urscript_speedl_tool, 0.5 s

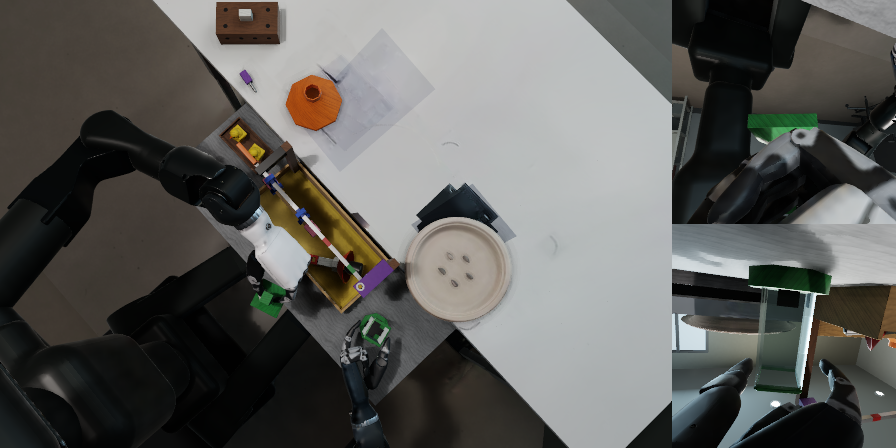R 78 1087 -119, 52 16 84, -86 11 50, 60, tips -16 73 179, -18 149 188, -23 87 125, -40 84 125, -57 84 116. L -120 934 -42, -34 60 -72, 90 -2 -44, 16, tips 21 100 169, 22 143 173, 26 104 118, 46 107 114, 62 108 107. Camera 1102, 0 100 10, 100 0 0

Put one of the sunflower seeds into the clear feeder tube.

speedl(in_tool([-0.027, -0.005, -0.085, 0.07, 0.11, 0.10]), a=5) # right
rq_move(100) # right
set_thumb([0.000, 0.000, 0.000]) # right
set_index([0.000, 0.000, 0.000]) # right
set_middle([0.000, 0.000, 0.000]) # right
set_ring([0.000, 0.000, 0.000]) # right
set_little([0.000, 0.000, 0.000]) # right
speedl(in_tool([0.000, 0.000, 0.000, 0.00, 0.00, 0.00]), a=5) # left
rq_move(255) # left
set_thumb([0.000, 0.000, 0.000]) # left
set_index([0.000, 0.000, 0.000]) # left
set_middle([0.000, 0.000, 0.000]) # left
set_ring([0.000, 0.000, 0.000]) # left
set_little([0.000, 0.000, 0.000]) # left
